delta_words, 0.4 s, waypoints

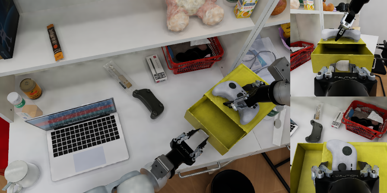R 296 694 359, -33 86 38, 75 0 66, 84. L 188 730 237, 72 30 62, 65 0 -76, 37. Camera 922, 0 89 46, 100 0 0

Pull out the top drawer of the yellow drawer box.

R right 3 down 5 near 3 tipnear 1 tipright 1 open 2 L left 32 down 1 near 28 tipaway 0 close 37
